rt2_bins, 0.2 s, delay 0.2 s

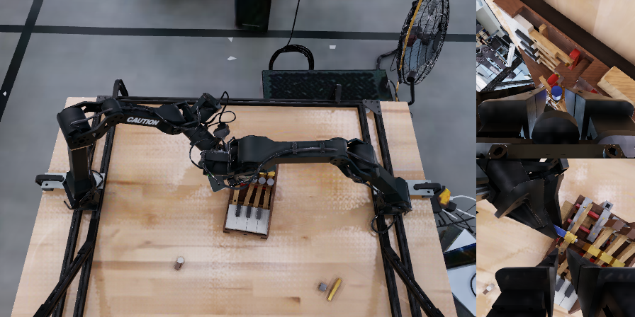R 50 2 118, 25 9 -96, 37 -93 1, 12. L 83 29 99, -54 -70 -46, 73 -12 -67, 19. Camera -321 20 1040, 42 -1 -91, 1 -100 2

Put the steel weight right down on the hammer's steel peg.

0 124 126 138 127 129 129 139 134 134 134 128 128 128 198
